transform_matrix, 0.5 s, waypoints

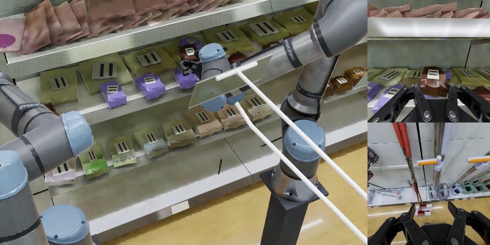R 379 -426 328, 49 -1 -87, -2 -100 0, 87. L -500 220 128, -98 0 -20, 0 100 1, 61. Camera 716 -355 1080, -66 30 -69, 41 91 0
right matrix: 0.873 -0.020 0.488 0.379 -0.018 -1.000 -0.009 -0.426 0.488 -0.001 -0.873 0.328; gripper: 0.087
left matrix: -0.201 0.000 -0.980 -0.500 -0.007 1.000 0.002 0.220 0.980 0.007 -0.201 0.128; gripper: 0.061

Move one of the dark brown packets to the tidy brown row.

left matrix: -0.340 0.000 -0.940 -0.531 -0.002 1.000 0.000 0.341 0.940 0.002 -0.340 0.055; gripper: 0.021
